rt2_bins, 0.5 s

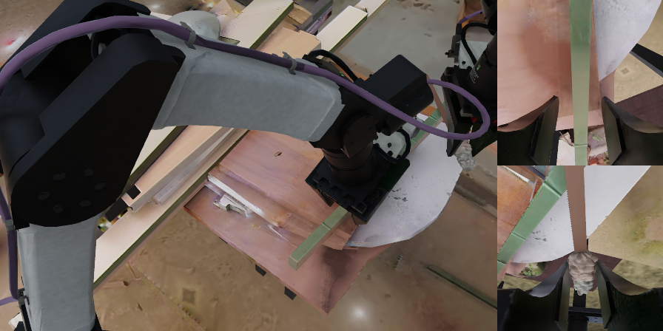R 346 -253 47, 3 9 -100, 5 -99 -9, 28. L 240 -81 20, 24 -28 -93, -64 -77 7, 48. Camera -79 5 551, 58 10 -81, 11 -99 -5

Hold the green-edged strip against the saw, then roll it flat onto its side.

0 128 128 128 128 128 128 255 128 126 127 127 128 128 247
